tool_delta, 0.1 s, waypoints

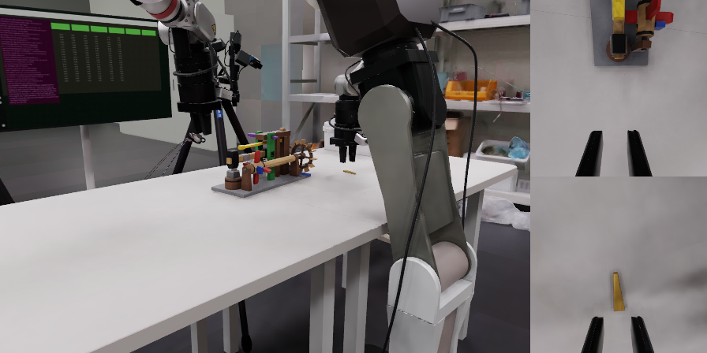R 269 272 1366, 0 100 -1, -91 0 -42, 25. L -160 133 1053, 8 99 10, 76 0 -65, 22. Camera 316, 0 24 97, 100 0 0

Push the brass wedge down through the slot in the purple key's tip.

R500501499503507556501 L500500500500500500499
